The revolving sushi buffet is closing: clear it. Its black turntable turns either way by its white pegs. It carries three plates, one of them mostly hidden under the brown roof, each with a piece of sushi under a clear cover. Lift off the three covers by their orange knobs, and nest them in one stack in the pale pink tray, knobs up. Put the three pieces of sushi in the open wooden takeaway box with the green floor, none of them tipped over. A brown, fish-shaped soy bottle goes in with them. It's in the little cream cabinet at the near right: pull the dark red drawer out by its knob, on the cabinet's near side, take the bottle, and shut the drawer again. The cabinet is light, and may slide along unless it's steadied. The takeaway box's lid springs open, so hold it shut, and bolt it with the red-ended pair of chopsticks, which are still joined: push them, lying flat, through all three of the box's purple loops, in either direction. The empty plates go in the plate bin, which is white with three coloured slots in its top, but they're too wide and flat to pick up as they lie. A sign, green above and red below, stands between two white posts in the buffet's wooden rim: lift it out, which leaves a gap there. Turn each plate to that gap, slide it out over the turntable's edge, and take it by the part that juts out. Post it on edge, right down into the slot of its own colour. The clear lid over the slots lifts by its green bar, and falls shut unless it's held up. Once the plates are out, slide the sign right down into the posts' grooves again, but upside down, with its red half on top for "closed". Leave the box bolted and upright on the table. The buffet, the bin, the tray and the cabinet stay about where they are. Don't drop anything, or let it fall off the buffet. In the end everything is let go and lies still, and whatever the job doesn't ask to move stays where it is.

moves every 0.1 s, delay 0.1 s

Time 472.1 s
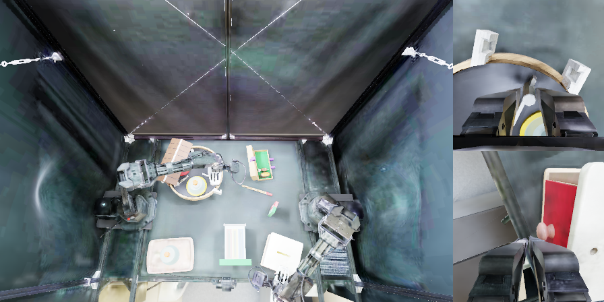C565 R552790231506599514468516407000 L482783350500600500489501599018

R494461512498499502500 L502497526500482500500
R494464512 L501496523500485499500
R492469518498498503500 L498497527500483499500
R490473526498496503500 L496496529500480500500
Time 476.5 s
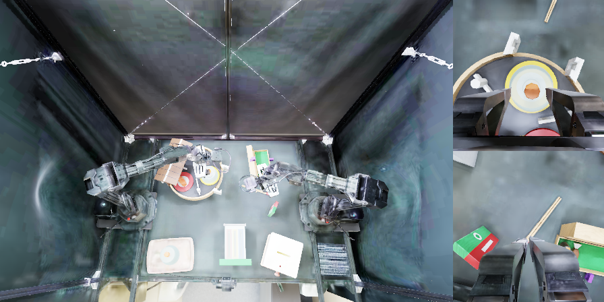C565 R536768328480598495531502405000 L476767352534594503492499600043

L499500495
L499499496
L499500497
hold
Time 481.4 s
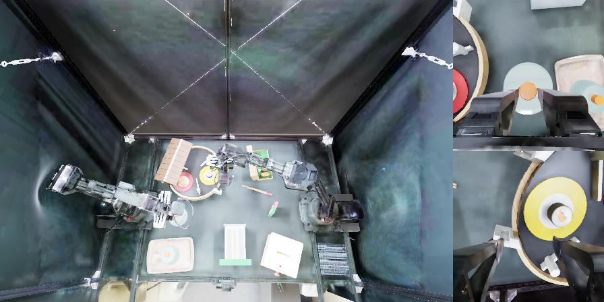C565 R486775356483599500598517506055 L440763294535593495510502599022

R485500506501497501500 L492506462502503501490
R491496503 L493506461502503501490
R497493501 L494506461502504501490
R499492500 L495504461502504500490
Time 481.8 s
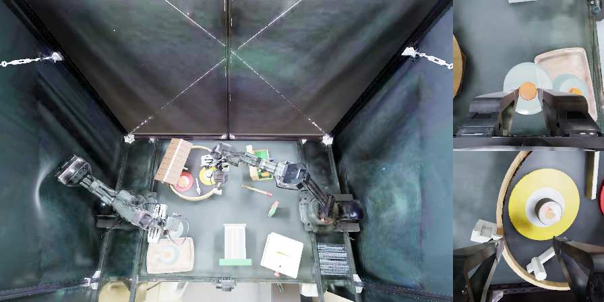C565 R482777358483599500598517509055 L435765280533594494513501599022

R500492500 L496502459501504499490
R500491500 L495502460501503499490
R500491499 L498501473
R500492499 L498502477501502498490
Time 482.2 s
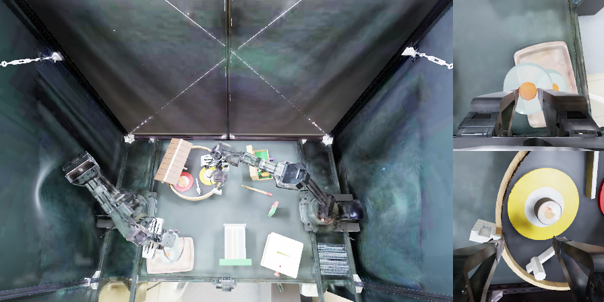C565 R482777358483599500598517509055 L432767267533594494517501599022

R500493499 L498502479501501498490
R500493499 L497502477500502499490
R500493500 L499501482
R501494500 L500502487500501499490
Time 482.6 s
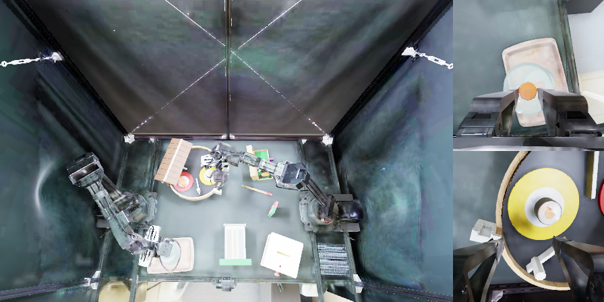C565 R482777358483599500598517509055 L430769262533594493519501598022

R500494499 L501503489
R500497500 L501504489
L501504491
L501504492501501498490
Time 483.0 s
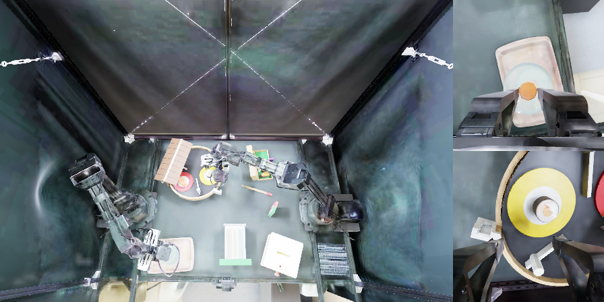C565 R482775358482598500598518509055 L429770259533594492519501598022

L501503494
L501504495
L501506497
L502506499
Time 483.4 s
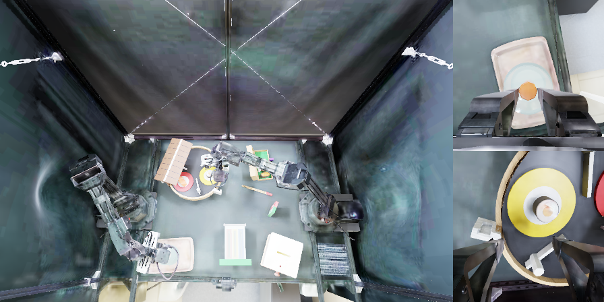C565 R482775358482598500598518509055 L429771257534594492520502598022

L501505500
L502503500
L502502501
L502502501
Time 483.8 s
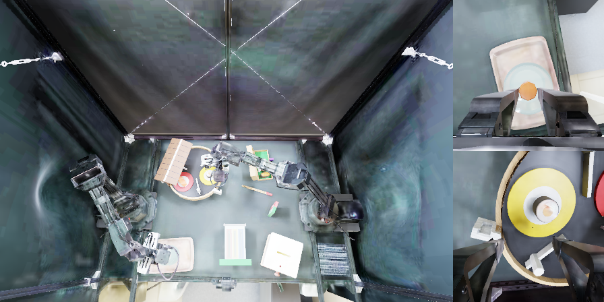C565 R482775358482598500598518509055 L429772257534594492520502598022

L501502501
hold
hold
hold
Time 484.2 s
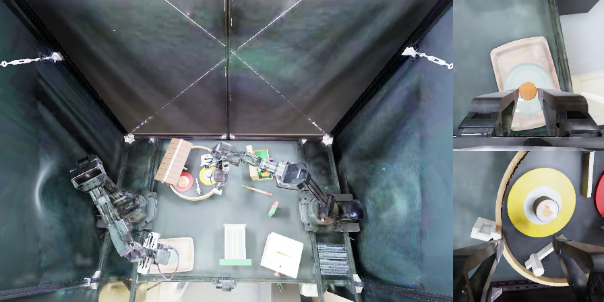C565 R482775358482598500598518509055 L429772257534594493520500598022

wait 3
L500504500
L500508500
L500517500
L499523501
L499528500
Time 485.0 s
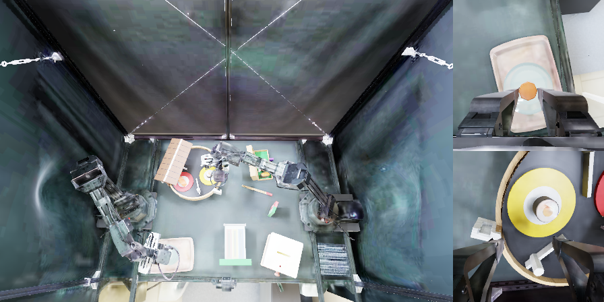C565 R482775358482598500598518509055 L429777257534594493519500598022

L500529501
R499500498 L500525500
R498500497 L499521500
R491501491 L499513501500501500523
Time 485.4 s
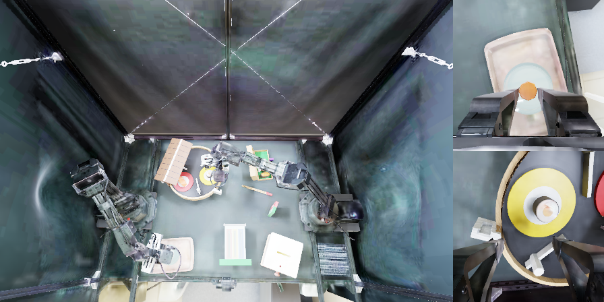C565 R482775358482598500598518509055 L429786257534594493519500598024

R485502486 L500507501500501500523
R480508481 L500502501500500500517
R478516478 L500500501
R484520485 L499491501
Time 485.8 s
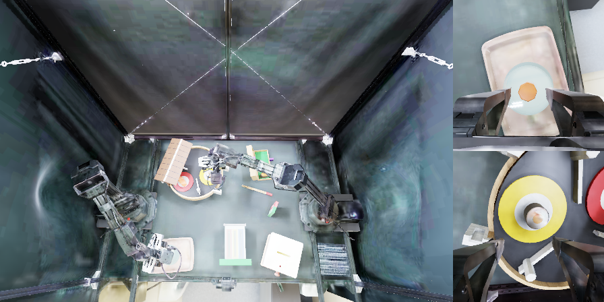C565 R477776353482598500598518509055 L429787257534594493520500598044

R490523491 L499482501
R494517497 L500481498
R498514499 L501481497
R500512498 L501482497
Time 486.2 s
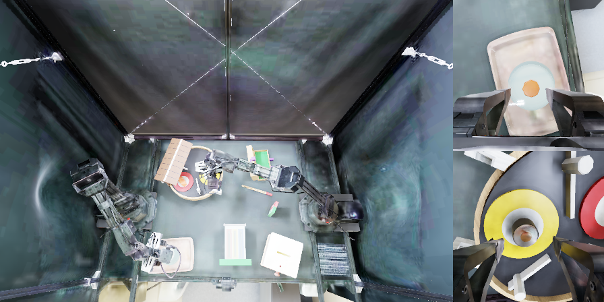C565 R474781351481598500598519509055 L428783259534594495519499598044

R500511499 L501481496
R500509499 L501483497
R500508499 L501485497
R500508499 L501487496
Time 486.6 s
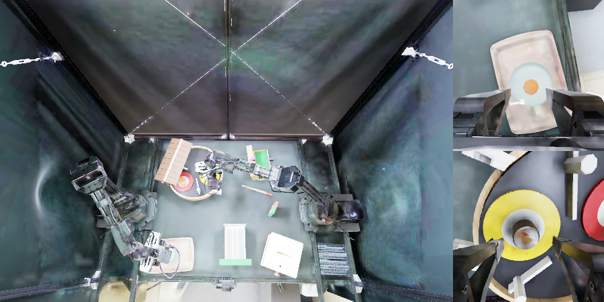C565 R474781351481598500598519509055 L428779259534594495519499598044

R500508499 L502487496
R500509499 L501487496
R500507500 L501488496
R500505500 L501491497
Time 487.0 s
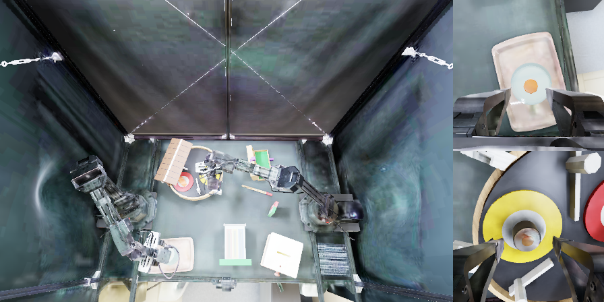C565 R474783351482598500598518509055 L428776258534594495519499598044

R500502499 L501494496
R500501498 L501495496
L501495497
L502495496
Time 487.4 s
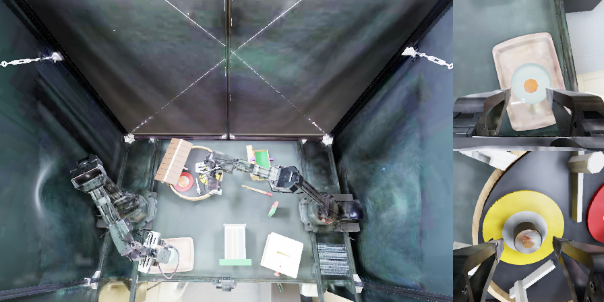C565 R474784351482598500598518509055 L428775258534594494519499598044

L501496497
L501498499
hold
hold
